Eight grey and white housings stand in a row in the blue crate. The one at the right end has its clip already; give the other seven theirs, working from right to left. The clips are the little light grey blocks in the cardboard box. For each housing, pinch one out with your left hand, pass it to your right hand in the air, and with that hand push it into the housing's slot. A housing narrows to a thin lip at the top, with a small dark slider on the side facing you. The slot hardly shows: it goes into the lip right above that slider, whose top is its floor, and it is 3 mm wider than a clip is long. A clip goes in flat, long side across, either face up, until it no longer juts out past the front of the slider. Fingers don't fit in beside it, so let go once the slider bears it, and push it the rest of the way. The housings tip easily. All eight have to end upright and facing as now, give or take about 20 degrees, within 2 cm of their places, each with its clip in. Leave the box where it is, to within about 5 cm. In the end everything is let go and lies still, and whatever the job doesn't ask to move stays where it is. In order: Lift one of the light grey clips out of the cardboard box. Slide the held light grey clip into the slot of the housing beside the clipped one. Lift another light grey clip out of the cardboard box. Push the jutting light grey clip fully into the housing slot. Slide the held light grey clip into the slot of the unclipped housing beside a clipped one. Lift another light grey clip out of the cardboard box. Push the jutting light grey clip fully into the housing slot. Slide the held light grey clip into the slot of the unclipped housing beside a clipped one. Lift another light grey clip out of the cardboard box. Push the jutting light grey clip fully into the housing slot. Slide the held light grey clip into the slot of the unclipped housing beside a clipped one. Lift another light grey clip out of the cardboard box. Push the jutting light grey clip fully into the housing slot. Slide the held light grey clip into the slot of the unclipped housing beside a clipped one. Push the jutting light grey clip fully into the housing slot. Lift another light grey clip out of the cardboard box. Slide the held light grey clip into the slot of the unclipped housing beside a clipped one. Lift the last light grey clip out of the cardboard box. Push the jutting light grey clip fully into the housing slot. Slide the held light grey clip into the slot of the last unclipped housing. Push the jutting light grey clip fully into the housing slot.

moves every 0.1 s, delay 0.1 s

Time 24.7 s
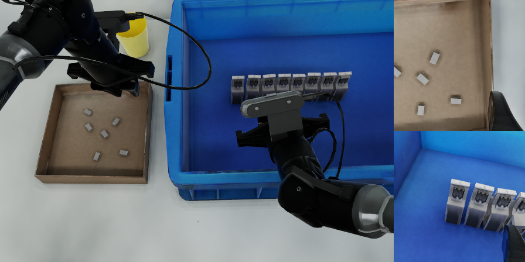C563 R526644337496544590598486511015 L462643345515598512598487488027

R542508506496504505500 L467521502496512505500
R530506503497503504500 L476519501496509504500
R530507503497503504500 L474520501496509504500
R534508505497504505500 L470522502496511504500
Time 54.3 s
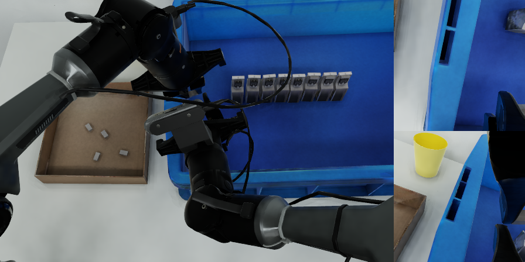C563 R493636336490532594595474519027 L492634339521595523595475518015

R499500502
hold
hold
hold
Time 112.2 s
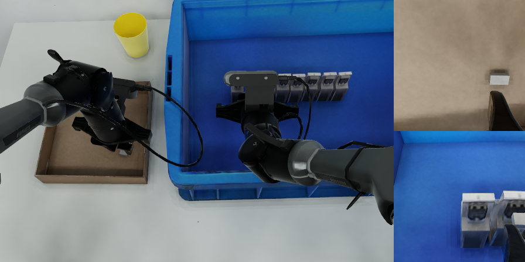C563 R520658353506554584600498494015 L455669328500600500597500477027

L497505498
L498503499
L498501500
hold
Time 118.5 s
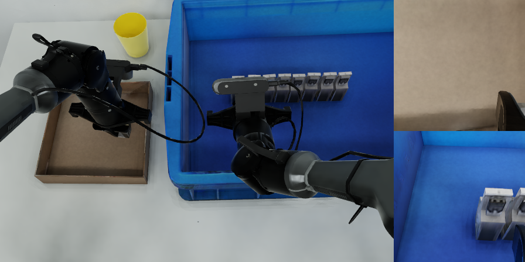C563 R515654348502550586600495501000 L457660334505600504599495486015

R487483474506496495529 L524459505503490493500
R488484475506496495519 L526463504503491493500
R488483475506496495500 L532466503503491493500
R488483474506496495500 L537469502504490493500
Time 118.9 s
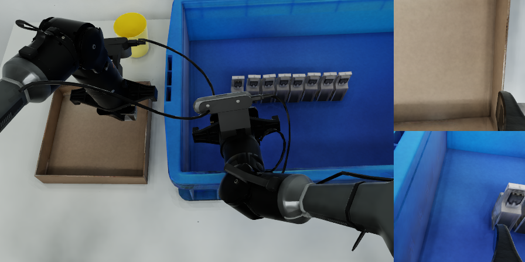C563 R509650341498546589599490507028 L462650337510599508599490495015

R489483476506496495500 L537471502504491494500
R487482477506496495500 L539474501504491493500
R485481477506495495500 L540477502503491493500
R485480478506496496500 L538481502503491494500
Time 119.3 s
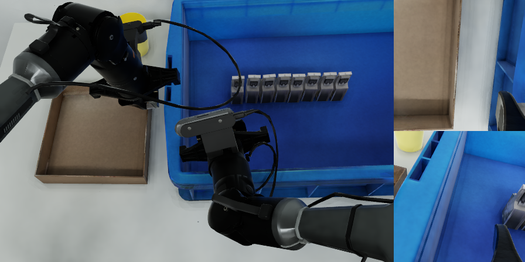C563 R502645333494541591597482514028 L475641338516598515598483505015

R487481489506497497500 L535484502502492495500
R490484499505498498500 L530487501502493496500
R493486505504499498500 L524489501502494497500
R495489506504499498500 L520490501502495498500
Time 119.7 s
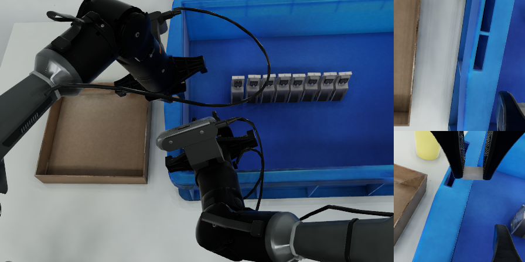C563 R496641329490537592596478519028 L485637339520596519597477513015

R496492505503499498500 L517491501502496498500
R497494505503499498500 L514492501502497498500
R497495504 L512493501502498498500
R498497503 L509494501
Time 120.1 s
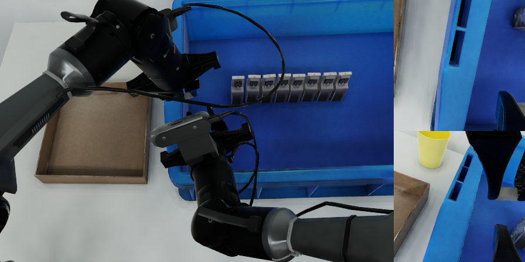C563 R494638331489534593595475520028 L491636339521595521595475517015

R499497504 L506494501
R499498506 L504495501
R498498508 L504495501
R498498507 L504495501
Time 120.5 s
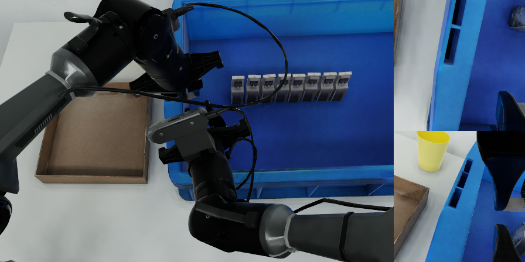C563 R494637333489533594595474520028 L492635339521595521595475518015

R499499503 L504495501
L503496501
L502497501
L501498501
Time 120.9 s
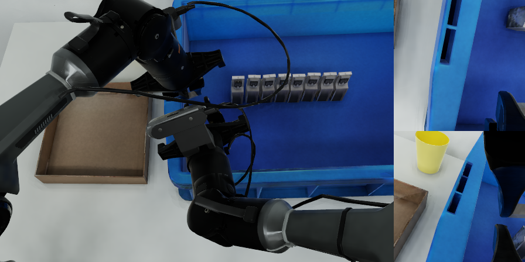C563 R493637334489533594595474520028 L492635339522595522595474518015

hold
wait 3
R499500503
R498499506
R498499507
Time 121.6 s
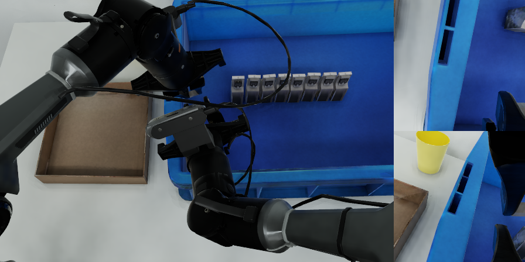C563 R493637334489533594594474520028 L493634339522595522595474518015

R498499506500500500495
R499499505500500500495
R499499503
R500499502
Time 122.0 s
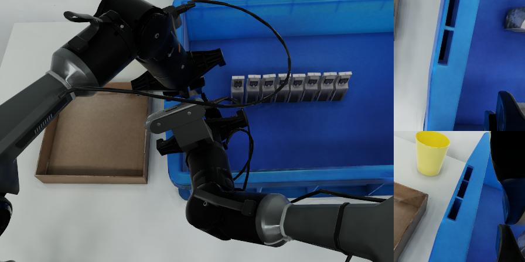C563 R493637336489533594595474520024 L493634339522595522595474518015

hold
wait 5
R500500500500500500488
R500500500500500500488
R500500500500500500494
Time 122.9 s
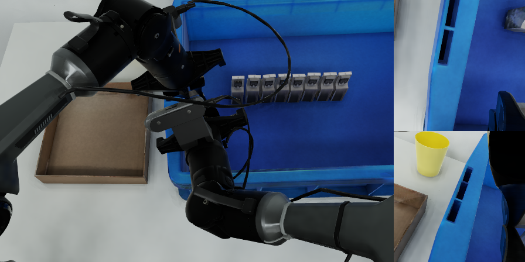C563 R493637336489533594595474520016 L493634339522595522595474518015

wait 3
R500500500500500500507
L500500500500500500507
hold
hold
L500500499500500500514
L500500500500500500513
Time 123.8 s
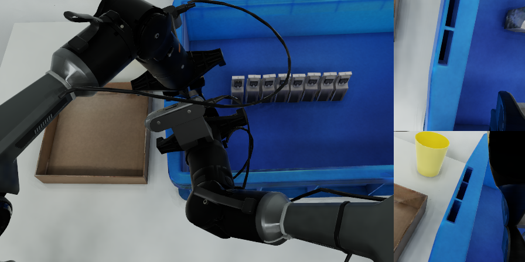C563 R493637336489533594595474520015 L493634339522595523595474518015

L500500500500500500507
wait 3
R504503493499501501500 L493499507
R508506487498502502500 L486498514
R519514494495506505500 L474502514504504504500
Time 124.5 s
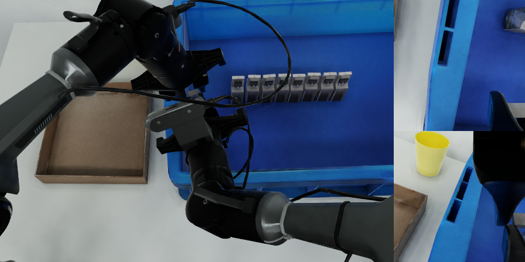C563 R493637336489534594594474520015 L492634340522595523595474517027

R529519505492509508500 L463509510507508508500
R529517510492510508500 L467510505507509508500
R530519516491511509500 L466509503508509508500
R530521518490511510500 L465508502510510508500
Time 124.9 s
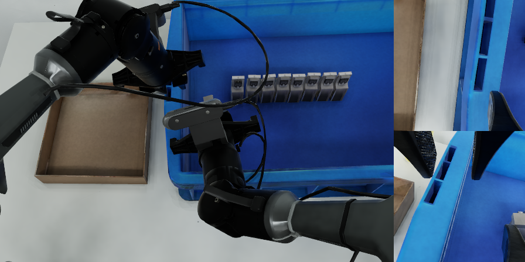C563 R500643337494539592597481515015 L483637343518595527597479509027

R529521518490510510500 L465508502510510508500
R526525520489510510500 L463506502510510509500
R522527521489510510500 L462505502510510509500
R519528521490510509500 L464503501510509509500
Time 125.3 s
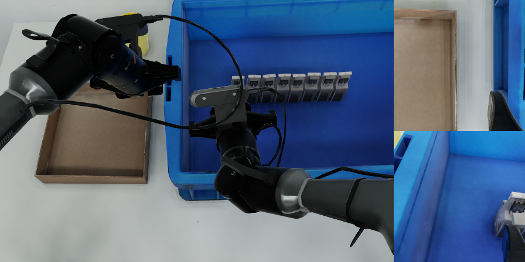C563 R508649344499548588600492505015 L472640344514593535599487496027

R512520513493507506500 L476501501507506506500
R505512508496504504500 L478499501506506505500
R501508506498502502500 L478498501506506505500
R500507506 L477498501506506505500
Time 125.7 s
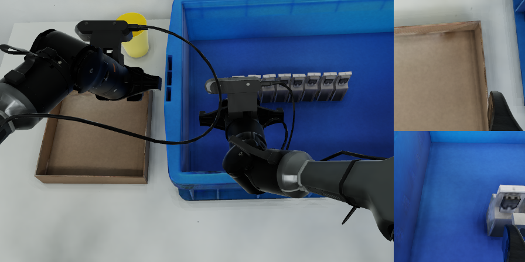C563 R512655349502553584600498499015 L464640344511591541599494487027

R501506506 L480498500505505504500
R500504505 L483498500504504504500
R500503504 L485499500503503503500
R500502504 L487499500503502502500
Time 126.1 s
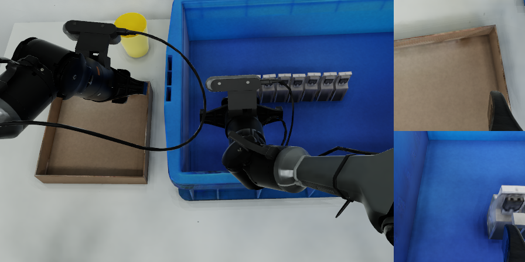C563 R512657350503554584600498498015 L459640345510589545598499481027

R500503505 L491499499
R500503507 L494499499
R500503507 L496499499
R500502505 L496500499
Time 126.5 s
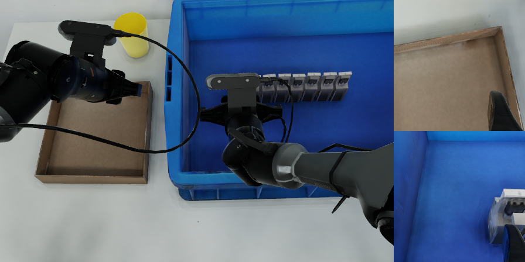C563 R512658352502554584600498498015 L457640345510588546598500479027

R500501503 L497500499
L497499499
L497499499
L498500500
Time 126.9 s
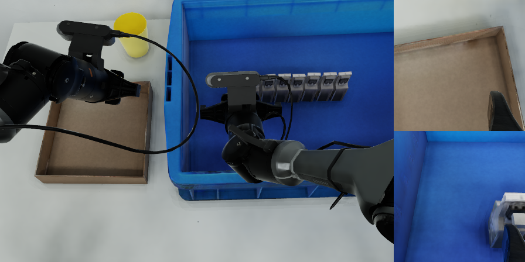C563 R513659353502554584600498499015 L456639345510588547598500479027

hold
hold
hold
R500500501
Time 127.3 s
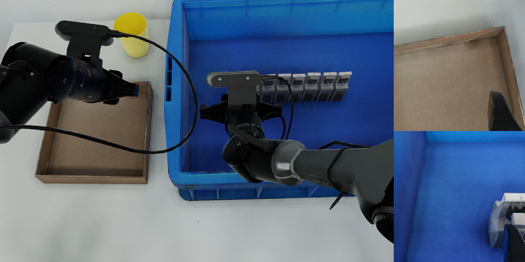C563 R513659353502554584600499498015 L456639345509588547598501479027

R500501503
R500501504
R500501504
R500500503
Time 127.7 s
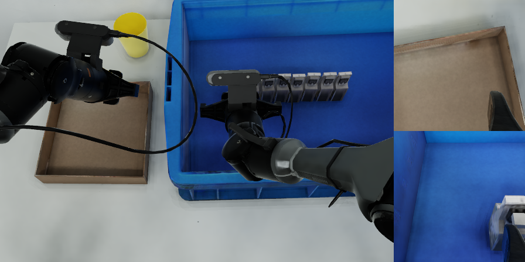C563 R513659354502554584600499498015 L455639345509588547598501479027

R500500503
R500501503
R500502504
R500502504
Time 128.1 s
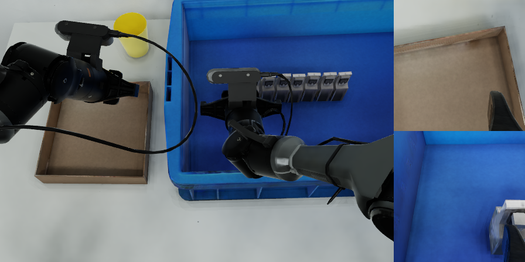C563 R513659355502554584600499498015 L455639345509588547598501479027

R500503505
R500502503
R499501502
hold
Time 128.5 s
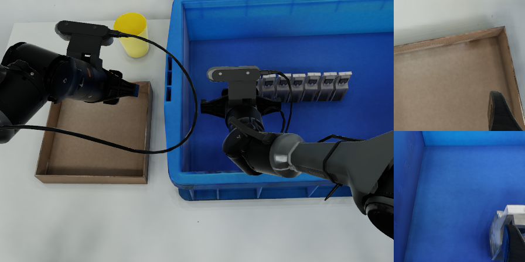C563 R513660357502554584600499498015 L455639345509588547598501479027

hold
hold
hold
R501501499500500500514
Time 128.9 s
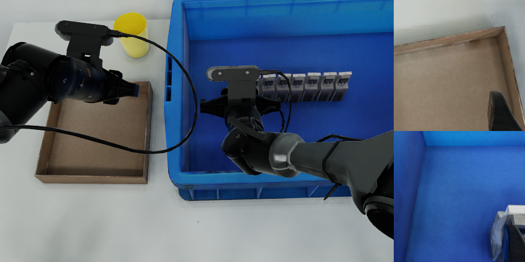C563 R513660357502554584600499498015 L455639345509588547598501479027

R500501499500500500510
hold
hold
hold
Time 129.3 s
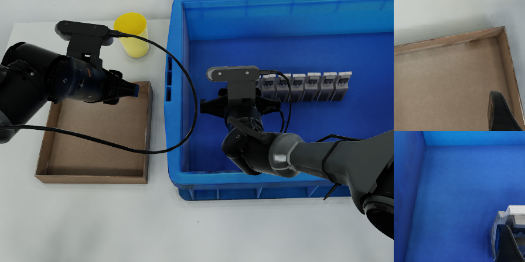C563 R512660357502554584600499498025 L455639345509588547598501479027

hold
R501498495
R501497492
R501496492
R501494494
R501494495
R502495497501501500475
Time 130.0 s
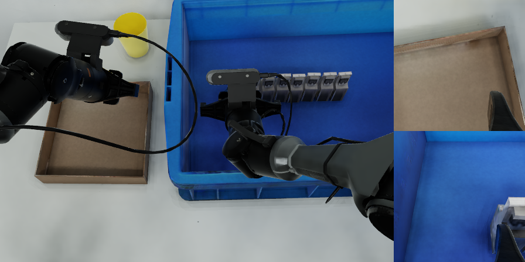C563 R512660355502555584600499499025 L455639345509588547598501479027

R503496499501501500475
R503496502501502500490
R503496505
R502496505
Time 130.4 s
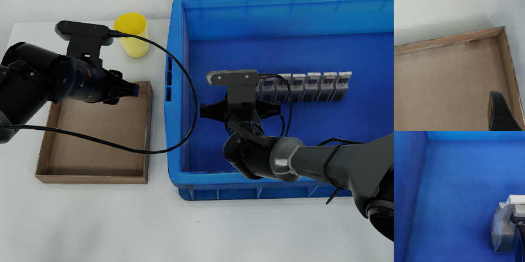C563 R512660355502555584600499499000 L455639345509588547598501479027

R501496507
R502497508
R502498507
R501498505
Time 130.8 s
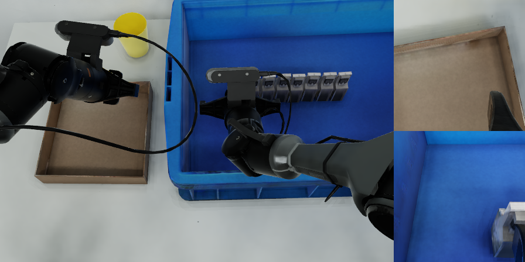C563 R512660356502554584600499498000 L455639345509588547598501479027

R500498503
R500498502
R501498502
R501498502
R501498502
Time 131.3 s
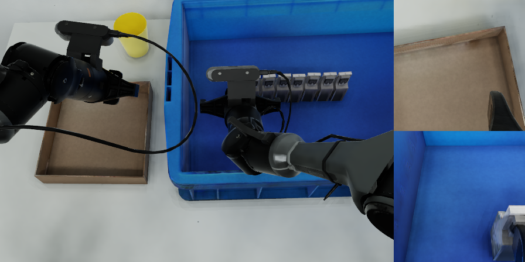C563 R512660357502554584600499498000 L455639345509588547598501479027

hold
hold
hold
hold
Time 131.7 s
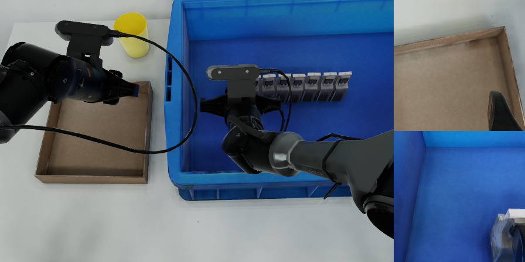C563 R513659357502554584600499498000 L455639345509588547598501479027

R501496491
R502491483
R515485479
R526480479502500500500
R531480483
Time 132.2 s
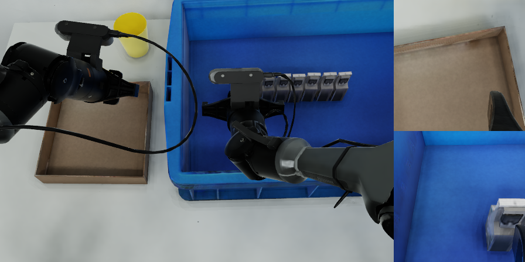C563 R515657353502554584600500498000 L455639345509588547598501479027

R535480487504501500500
R538479490504501500500
R540479490504500500500
R529484493
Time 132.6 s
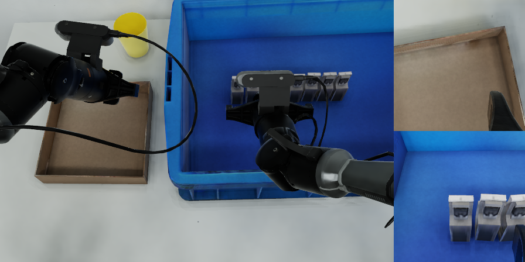C563 R526650348503552585600499497000 L455639345509588547598501479027

R527486492502499500540
R529485490502499500540
R533484489502499500540
R526488492502499499528
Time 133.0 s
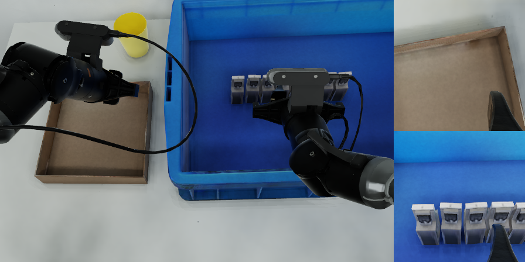C563 R537644345504549587600500495039 L455639345509588547598501479027

R521490493501498499514
R518492493
R517492492
R515494493501498499500
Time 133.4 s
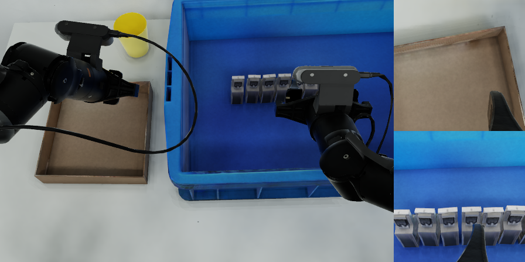C563 R544640344504548588600501495059 L455639345509588547598501479027

R512496494
R510497495
R508497495
R507498495
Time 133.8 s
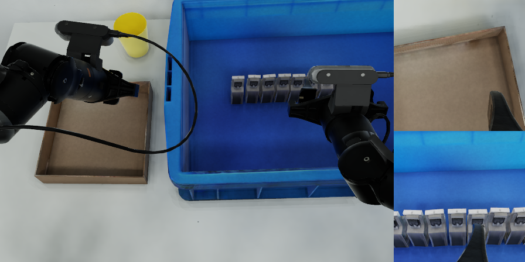C563 R549637342504547588600501495059 L455639345509588547598501479027

R507499495
R507499495
R505500496
R502501496
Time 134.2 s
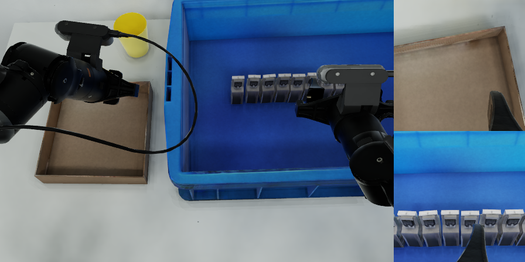C563 R551636342504546589600500495059 L455639345509588547598501479027

R500503496
R500503496
R500503496
R500503497
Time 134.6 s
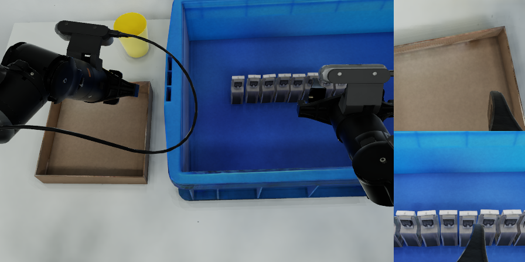C563 R552636342504546588600500496059 L455639345509588547598501479027

R499502498
R499501498
hold
hold
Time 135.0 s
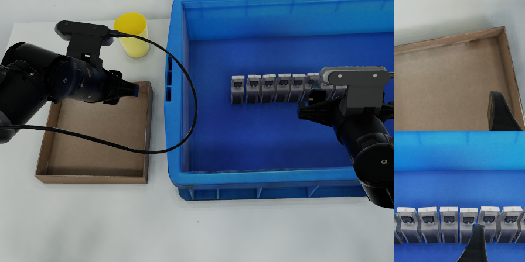C563 R551636341503547588600500496059 L455639345509588547598501479027

hold
hold
hold
hold
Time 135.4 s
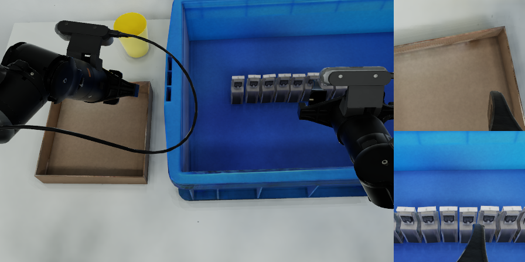C563 R552636341503547588600500496059 L455639345509588547598501479027

hold
hold
hold
hold
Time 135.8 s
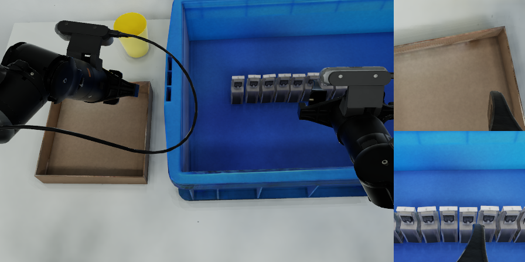C563 R552636341503547588600500496059 L455639345509588547598501479027

hold
hold
hold
hold
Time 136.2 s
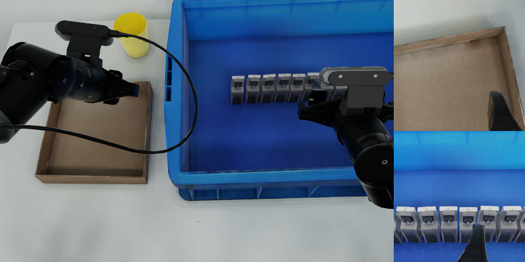C563 R552636341503547588600500496059 L455639345509588547598501479027

done
